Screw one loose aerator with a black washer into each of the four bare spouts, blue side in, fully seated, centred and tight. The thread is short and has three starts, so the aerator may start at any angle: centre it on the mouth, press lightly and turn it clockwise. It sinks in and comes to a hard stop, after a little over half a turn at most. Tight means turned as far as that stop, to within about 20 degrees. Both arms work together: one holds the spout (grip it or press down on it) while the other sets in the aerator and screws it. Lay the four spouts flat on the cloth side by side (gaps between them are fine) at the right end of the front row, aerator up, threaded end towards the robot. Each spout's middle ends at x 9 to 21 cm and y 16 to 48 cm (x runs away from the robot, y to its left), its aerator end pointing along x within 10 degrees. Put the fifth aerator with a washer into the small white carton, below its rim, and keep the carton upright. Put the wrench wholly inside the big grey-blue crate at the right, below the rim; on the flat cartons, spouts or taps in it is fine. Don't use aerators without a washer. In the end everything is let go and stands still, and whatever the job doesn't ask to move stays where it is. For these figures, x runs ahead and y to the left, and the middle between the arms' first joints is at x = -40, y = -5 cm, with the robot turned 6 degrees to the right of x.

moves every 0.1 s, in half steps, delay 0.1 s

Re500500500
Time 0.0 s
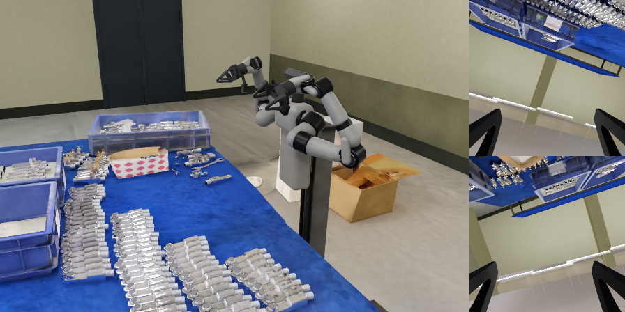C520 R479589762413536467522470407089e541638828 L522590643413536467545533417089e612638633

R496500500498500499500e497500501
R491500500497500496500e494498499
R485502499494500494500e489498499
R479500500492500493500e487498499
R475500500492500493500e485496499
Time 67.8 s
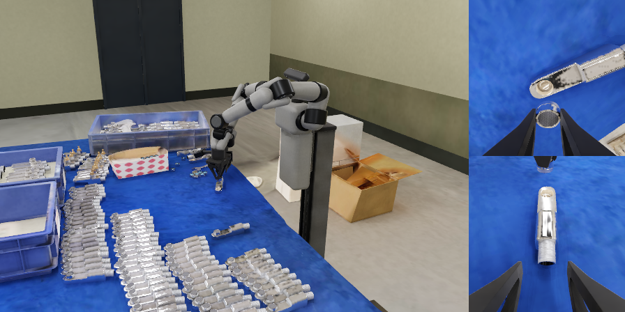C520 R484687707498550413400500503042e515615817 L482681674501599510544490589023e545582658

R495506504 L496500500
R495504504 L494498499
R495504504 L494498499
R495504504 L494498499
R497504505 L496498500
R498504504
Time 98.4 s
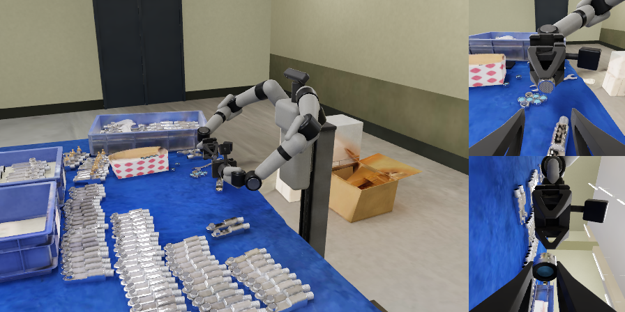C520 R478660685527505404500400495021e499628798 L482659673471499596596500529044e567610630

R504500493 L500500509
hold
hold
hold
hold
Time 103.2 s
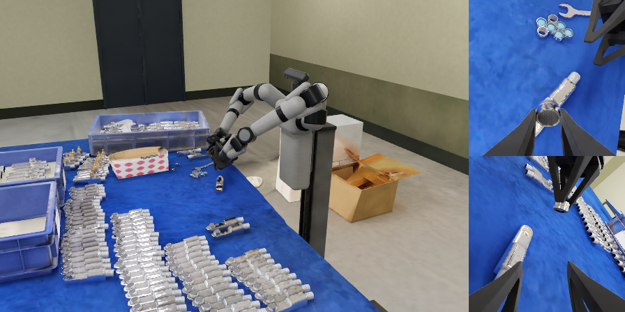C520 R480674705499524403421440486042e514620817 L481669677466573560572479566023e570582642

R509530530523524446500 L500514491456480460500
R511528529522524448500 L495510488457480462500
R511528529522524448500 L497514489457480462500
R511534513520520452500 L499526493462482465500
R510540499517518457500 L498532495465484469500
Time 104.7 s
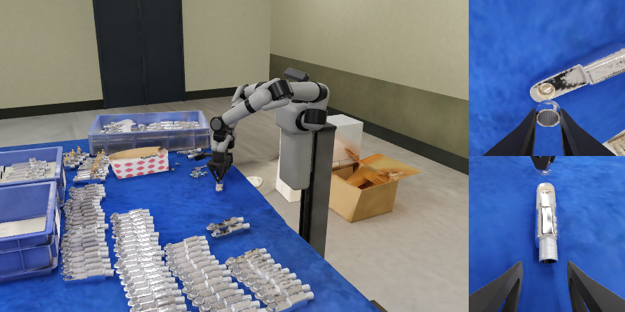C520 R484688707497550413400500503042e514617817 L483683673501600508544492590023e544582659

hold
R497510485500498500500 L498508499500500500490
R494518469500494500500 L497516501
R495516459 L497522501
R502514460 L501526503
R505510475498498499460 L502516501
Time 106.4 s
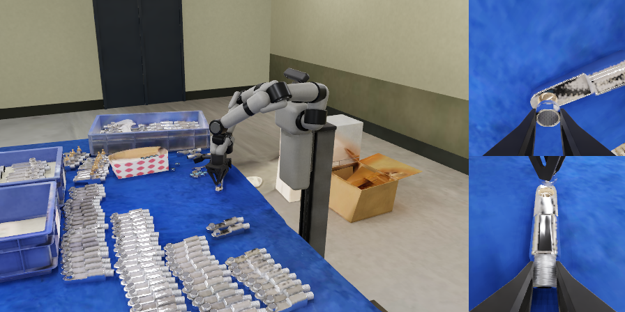C520 R483693700500550414400500501020e510624813 L481686673500600508544493590023e542585659

L503518499
L502514501
L499512502
L499512502
L501508503
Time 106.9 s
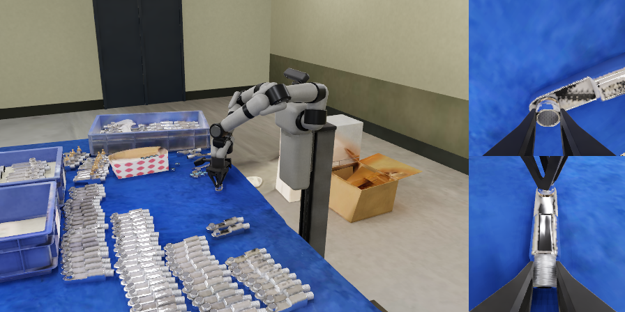C520 R483693700500550414400500501020e510624813 L481690673500600508544493590023e541586658

L499504502
L500504500
L499504502
L499504502
L500504500
L499504502
L499504502
L499504502
L499504502
L499504502
L501504503
L499504502
L499506502502514501500
L499506502501528503500
L500506500499548506500
L503506499501562507500
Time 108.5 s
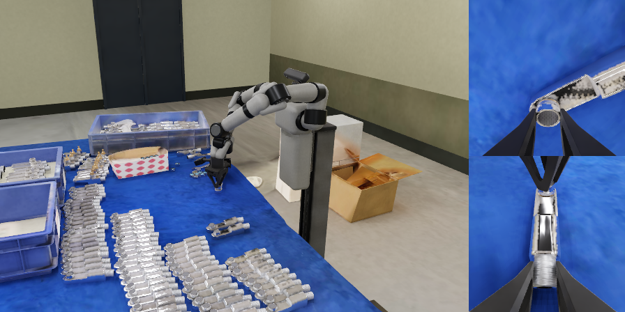C520 R482692700499550414400500501020e510624813 L481690674500600508556494583023e542586658

R504502500 L503506499502566505500
L503506499502566505500
L502506496499566506500
L504506497499566506500
L505508496499564506500
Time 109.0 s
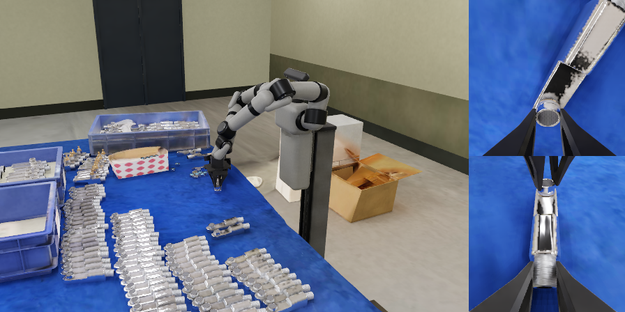C520 R482692700499550414400500501020e510624813 L481690674498600509593498537023e546582658

L503508495501564507500
L505508496500566504500
L506510497500564504500
L506508497500564504500
L505508496500564504500e503518479
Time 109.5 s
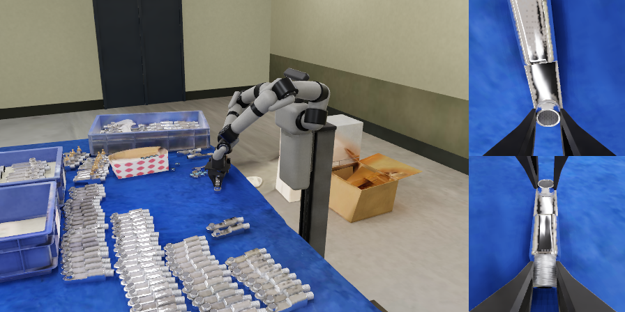C520 R481692700498550414400499501020e510624813 L481690674497599510597505477023e548581657

L504506497500562504500e500520479
L504508497502562505500
L501504498501564507500
L499504497499564506500
L498504499499564506500
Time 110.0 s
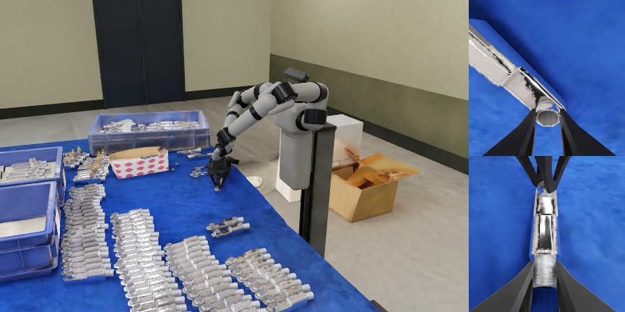C520 R482692700499550414400500501020e510624813 L482691674498599511567510426023e547585654

L496506498499564506500
L497506501499564506500e483522498
L497506501499564506500e485522494
L498506499502562505500
L498506499502562505500
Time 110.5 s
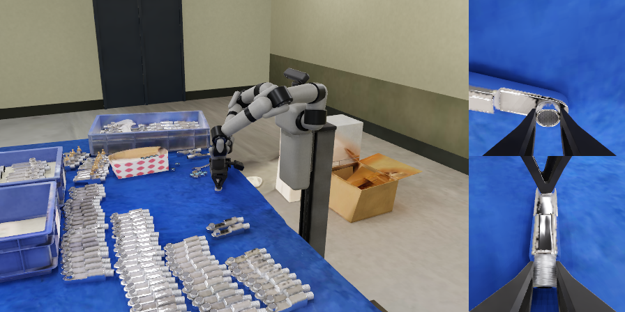C520 R482692700499550414400500501020e510624813 L482691673499599512512512401023e543588655

L497506501499564506500
L497506501498566508500
L498504499498554508500
L497504501499538506500
L497504501501518503500e504514484
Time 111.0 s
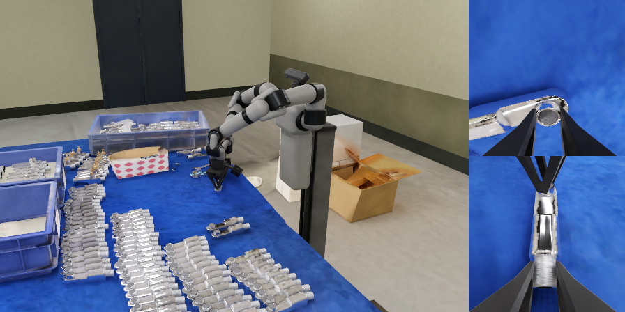C520 R482692700499550414400500501020e510624813 L481691673500599513461512409023e541591654

L498504499499506502500e504514484
L501506503
hold
hold
L499504502
hold
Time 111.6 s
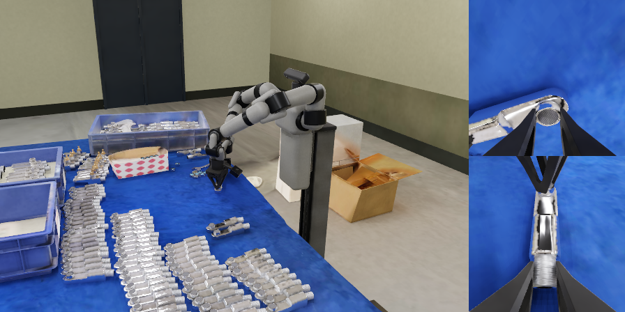C520 R482692700499550414400500501020e510624813 L481691673500599513456512411023e541592653

hold
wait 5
R500500500500500500521 L499502502499500502526
R498500499500500500521 L499502502500500500526
R496500500500502500518 L498500499500500500516
R494500503 L498496499
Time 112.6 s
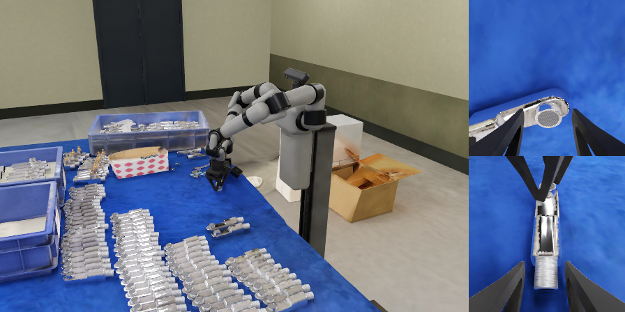C520 R483692700500550413400500500038e510624813 L482692673500599512456511411046e541593653

R494500503 L498496499
R496500503 L496496498
R496500503
R496484516 L500480500
R497468530 L500462500500498500500
R489458558510482508512 L500458504497476501500
R481456576518464512512 L499464513496456503500e524478490
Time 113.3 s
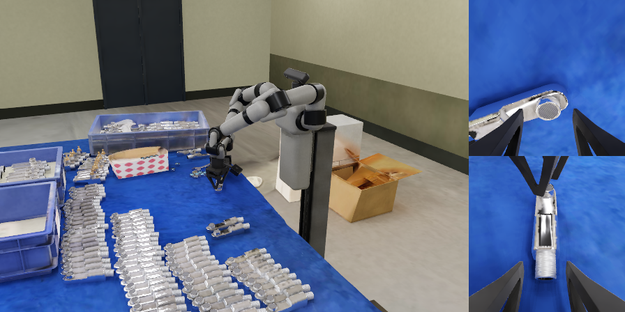C520 R483689704502551414400501499042e512620815 L481688674499599512459511409047e542591653

R463468584524452518507 L501478510491448504500e524478493
R454478580526446519500 L504486509494442503500
R457488579529444518500 L502490508493440505500
R464484574528442520500 L500490509491440504500
R462482573525442521500 L499492511491440504500
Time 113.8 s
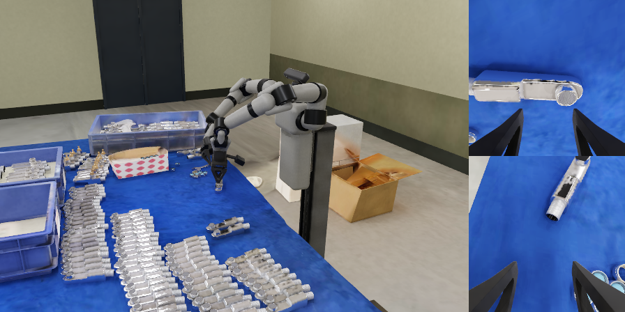C520 R476683724531570435412495453051e515608816 L481684678492600505508506400047e547585653

R463484571524442522500 L499494511491440504500
R461488575521442523500 L503494511491440504500
R462486573519442524500 L503494511493442505500
R460486574517444528500 L503494511494442503500
R461486575516442529500 L504496509492440502500
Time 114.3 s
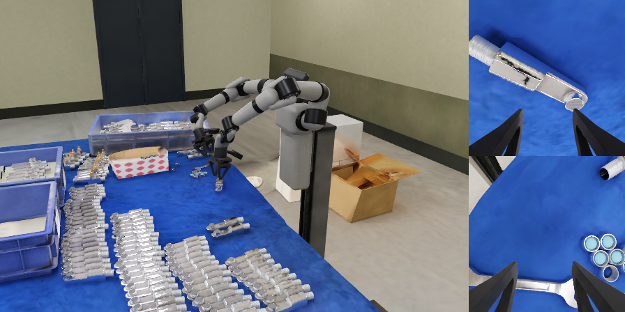C520 R468679743540586470450493414051e511608814 L481683682489599493559501419047e550580656

R460486576510442531500 L505496512492440502500
R459488575508444532500 L507498520493442501500
R460488576505444532500e494488490 L505500523493444501500
R463490576505444532500e496486491 L502496526494444503500
R460484572503444531500 L505500523495448502500
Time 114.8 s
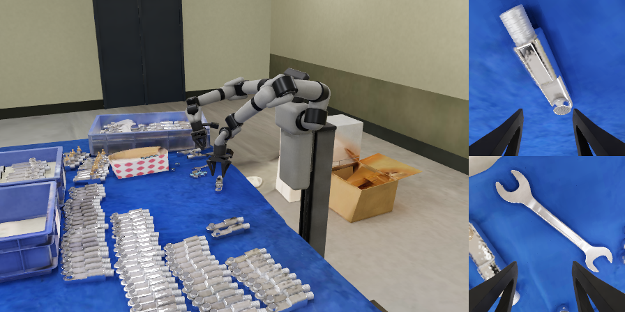C520 R459676762524597494503493400051e509609813 L481682684493598481593500464047e547579659

R456478567501444532500 L506502522495452502500
R466502561501454528500 L504504518497464501500
R483528557503462520500 L500504516499476502500
R500550534503480506500 L496500507499488502500
R499548518504492502500 L495500504
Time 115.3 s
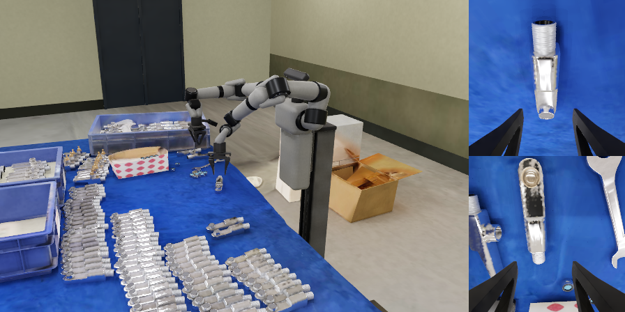C520 R450677777500600500545500410051e510612815 L483682688500597476600500497047e542581663

R500528504 L496500503
R504514502e500498500
hold
R495494502
R495498502
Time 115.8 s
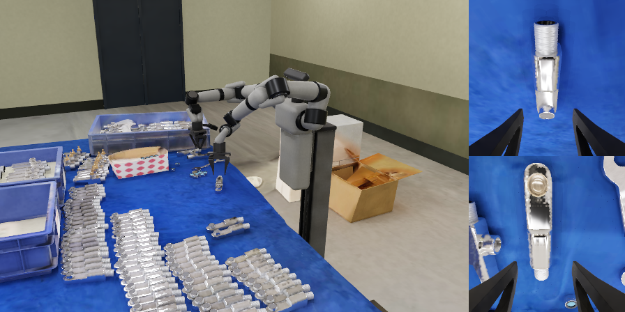C520 R451681777501600500545500411051e510614816 L482682687499597476600500497047e541581664

R496498503
R497498501
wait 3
R499518506500498500500 L499516502
R500536512 L498532504
R506552510 L503542504
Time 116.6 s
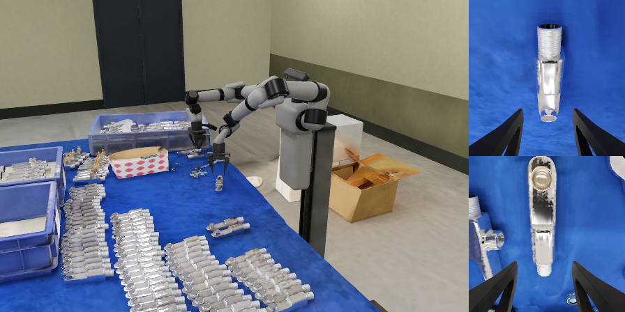C520 R449681778498600500545501411051e510616816 L482683688499597476600500497047e540582664

R513558505 L504544497
R509548500 L504538493
R507540495 L501532494
R505526496e500502500 L498518495
R506514494e500488500 L499510493
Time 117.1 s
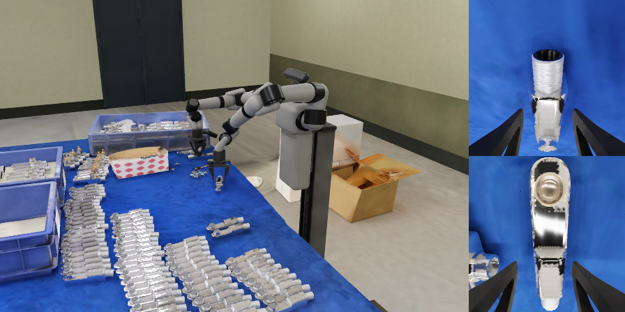C520 R450694780501600501546500411051e510624817 L482693690500597478600499498047e536588663

R500500496499498502460 L499502493496500503460
R496494500499500502460 L499502493496500503460
R500498500500500500464 L501502494497500501468
R502500501498500499473 L501502494497500501472
R500500500498500499473 L500502496498500499472
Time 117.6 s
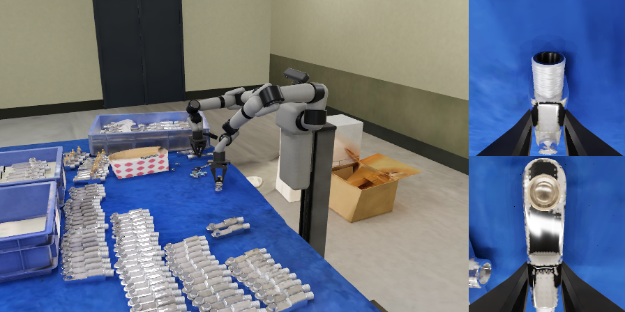C520 R450693779500600500547500412028e510623817 L482693689499597477600500498028e536588663

R500500500500500500473 L500502496498500499472
L502502496
L502502496
L502502496
L502502496
L502502496
L502502496
L502502496
L502502496
L502502496
L502502496
L502502496
L502502496
L502502496
R500482500 L502486496
R500464500 L502472496
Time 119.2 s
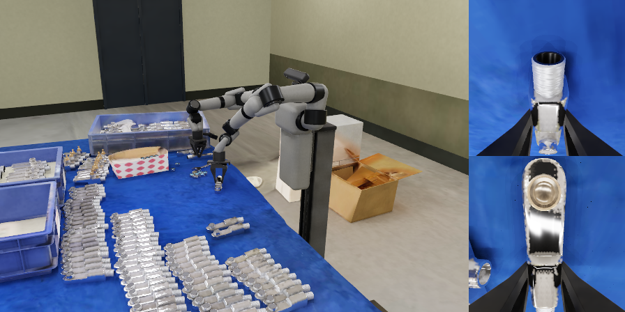C520 R451693779500600500547500412028e510622817 L482693689499597477600500498028e536587663

R500430488499510502490 L502448483500504500490
R502408480501518503490 L499428472502510501490
R506424444499540506490 L497440427501526503490
R510452416500558509490 L501462391500538504490
R524474406500562504490 L512480365499540502490
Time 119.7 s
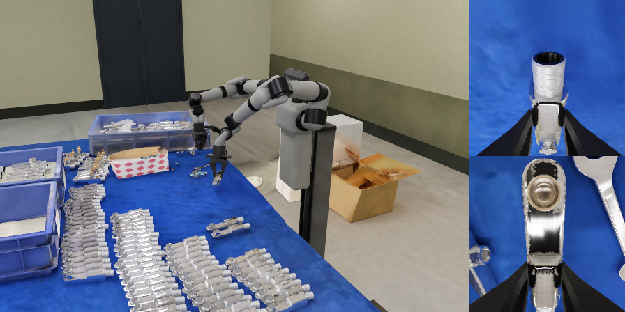C520 R454681771501600501527501404028e512607815 L482684680495597477598500482028e545580660

R529480402499560502490 L508480370502542501490
R527482405499560502490 L500478375501544503490
R529484406498560504490e502482488 L496474366501544507490
R534490405499560502490e490490481 L503478367502544505490
R533488395499558502490 L504484368503544504490
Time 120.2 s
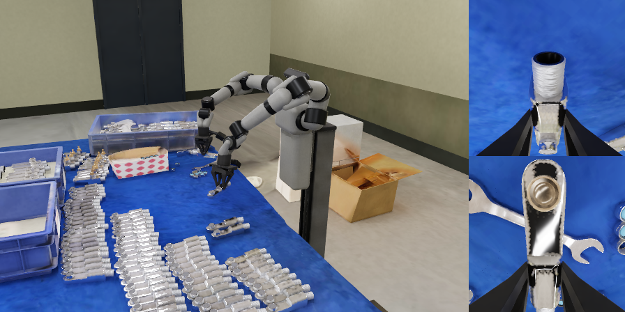C520 R462680748501600502469502405028e514601813 L485682647487597480581499442028e560579649

R530488391496558503490 L505486370502544501490
R538494393496558503490 L508490374502544501490
R542500395498558499490 L503490387503540504490
R539498391497556501490 L505494395504538502490
R540500390497556501490 L501518436504524502490
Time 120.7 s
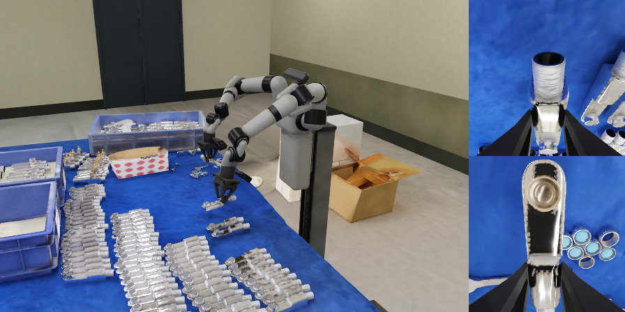C520 R470679724500600502422501438028e504606801 L487680614479597487551500414028e561585644

R543502389497556501490 L499542468502510501490
R538504389497558501490 L491550509506506501490
R537506390497558501490 L491546509
R535516398496550500490 L490524501
R527516410500556504490e495496376 L487508499
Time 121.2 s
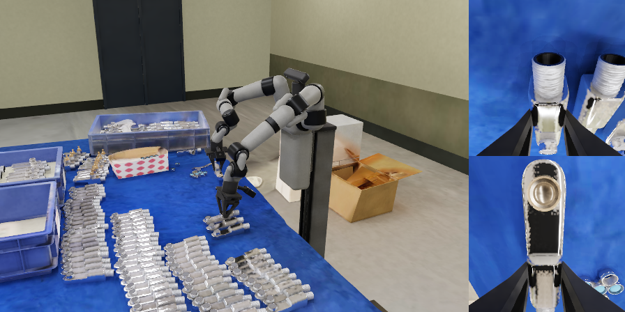C520 R480683700502600501402503481028e492615774 L489692607480598490544500410028e556593641

R517524427500544504490e499498402 L486504504
R521534441499532502490e502500421 L486506504
R512530457498520504490e505494446 L488500505
R502520480501506503490 L491500504
R492508493 L492500507
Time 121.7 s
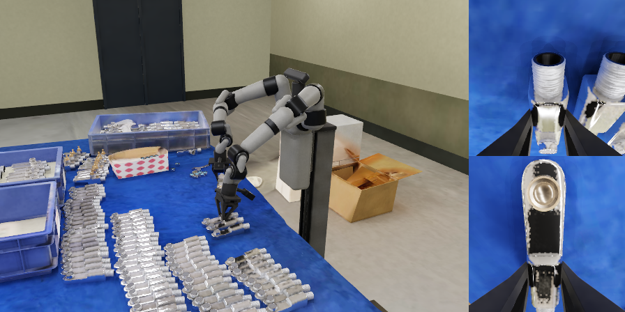C520 R484691691502600501400502503028e491614759 L488693606479597489545500411028e556594641

R493510496e506474489 L492498507
R498508495e507474492 L492500507
R496496495 L492498507
R496496495 L494498506
R497498496 L497500505
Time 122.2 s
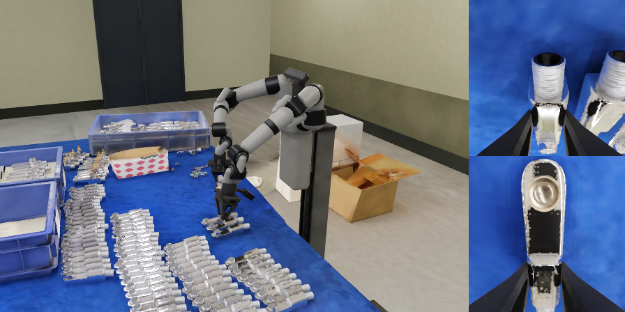C520 R483693691500600502400500503028e492611758 L488693607478597489545500411028e556594641

R498498495 L496498503
R498498495
R497496496
hold
hold
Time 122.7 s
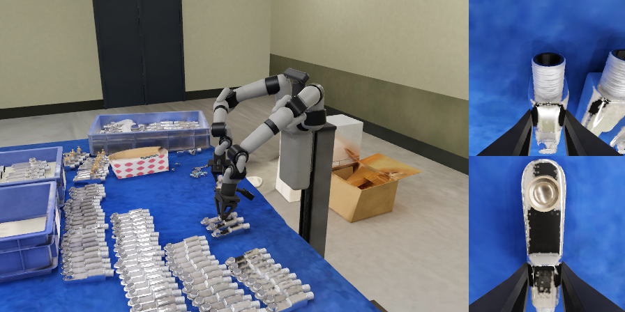C520 R483693690500600501400500503028e492611757 L487693607478597490545501410028e556594641

hold
hold
R500500500500500500515 L500500500500500500517
R501500498500500500515 L500500500500500500517
R500500500500500500514 L500500500500500500516
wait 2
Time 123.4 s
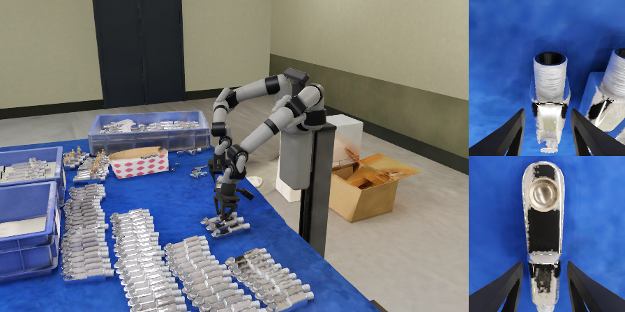C520 R483692690500600501400500503042e492610757 L487693607478597490544501410044e556594641

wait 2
R502480501 L501480498
R502460501 L501460498
R473442520504490502500e514434512 L503426506501492498500
R447438539508478502500e526410519 L503400515504482497500
R407458565514468508500 L508416534511464492500
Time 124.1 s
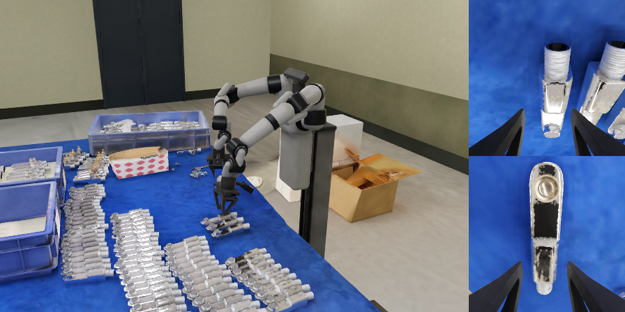C520 R480685692502600502400502498042e494604758 L487685610480598492547502412044e557590642

R392482575515460506500 L514442549516448488500
R387492584518458505500 L518466562519444486500
R383490584518460508500 L522472560518444485500
R386488579516460509500 L521470553520444484500
R389494581516460509500 L516466554526446487500
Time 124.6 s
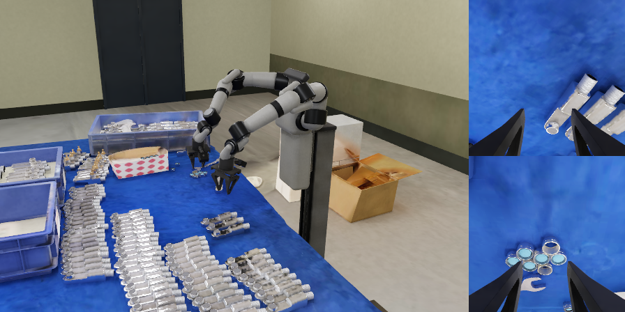C520 R454681710494599515408500461042e501589764 L489672625493600502582507443044e563582644

R388496587516460509500 L513472555535452487500
R391498586516460509500 L514478553542458486500
R416516570512472507500 L507482550547464489500
R443542558510482503500 L504488555551468489500
R471554532504490500500 L504494550556472490500
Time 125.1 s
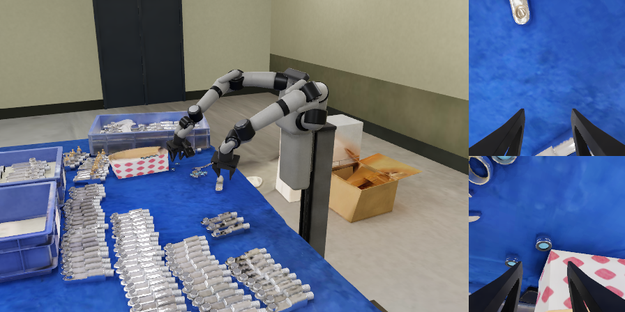C520 R428681729480595522425499434042e500590768 L490665640496593536598512482044e568582643

R487552516 L502494547557474492500
R498532504 L501494544557478495500
R502514501 L500496546559480496500
L498496545561482497500
L499496543560486499500
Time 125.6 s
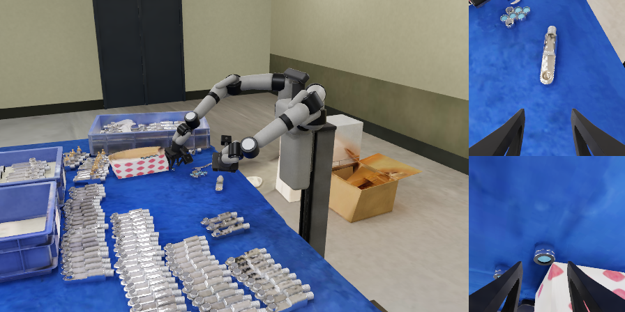C520 R425689732480595522426500432042e498596768 L487661654486564576599510509044e569591636

L498496540561488501500
L497496539561486501500
L499500536556488501500
L499500531553492504500
L497498521539494503500
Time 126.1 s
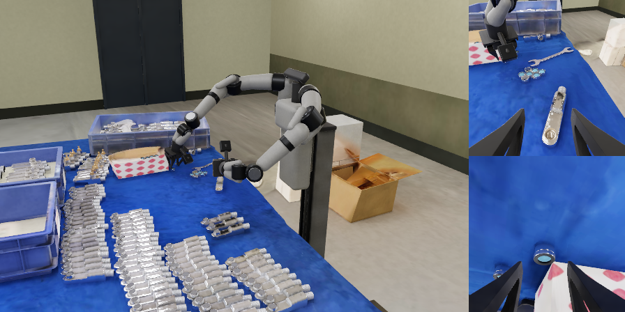C520 R425689732480595522427500432042e498596768 L484659664475517595597503525044e568603631

L502502517529496502500
L503498511514498503500
L503494504
L503496499
L503496499
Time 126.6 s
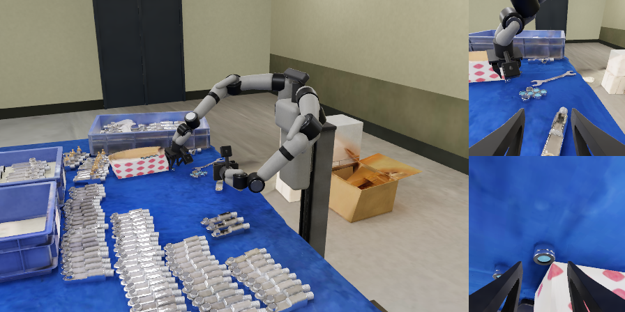C520 R425689732479595522427500432042e498596768 L484660667472500596596500528044e568610629

hold
L503496499
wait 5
R498506504
R495512509
R495518509
R498524508
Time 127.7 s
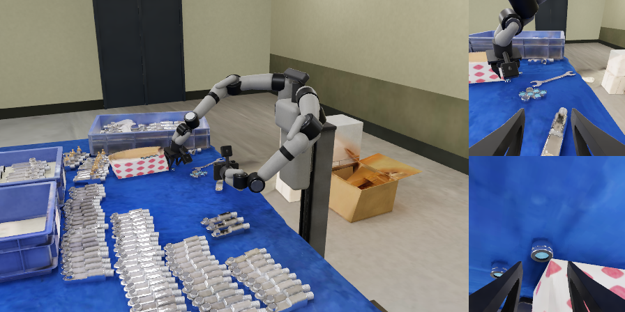C520 R424690733478595522427499432042e498596768 L484659667472500596596500528044e568610629

R500526504
R501524503
R501520503
R501516503
R499510502
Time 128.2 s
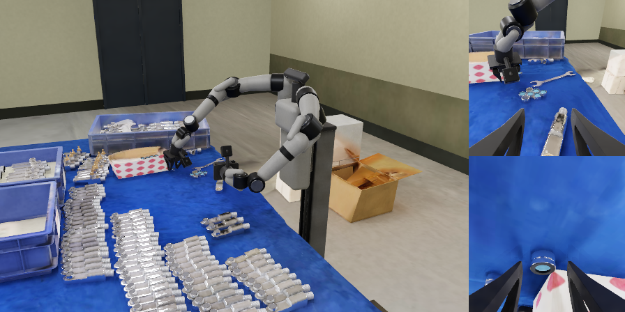C520 R423694734479595522427500432042e497599768 L484659667472500596596500528044e568610629

R500508500
R503506499500500500493
R504504497500500500493
R503504499501500498486
R504504497501500498486
